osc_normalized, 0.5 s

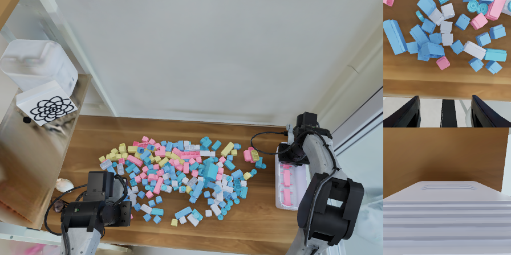R 405 -328 41, 8 -1 -100, -12 -99 0, 18. L 192 238 139, 18 0 -98, 1 -100 0, 50. Camera 66 5 924, 47 2 -88, 2 -100 -2

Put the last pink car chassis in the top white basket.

[0.036, -0.012, 0.248, -0.008, 0.005, 0.000, 0.39, 0.000, 0.000, 0.000, 0.000, 0.000, 0.000, -0.01]
